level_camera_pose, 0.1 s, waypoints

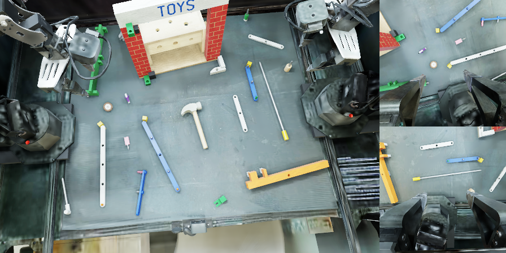R 272 539 357, -31 95 -3, -9 0 100, 60. L -255 565 308, 29 95 -6, -14 -2 -99, 56. Camera 818, -1 95 32, 100 1 0
R568635339469595497491500600060 L436641327529595494486498401056

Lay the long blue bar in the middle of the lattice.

L445649327526595485469493405055
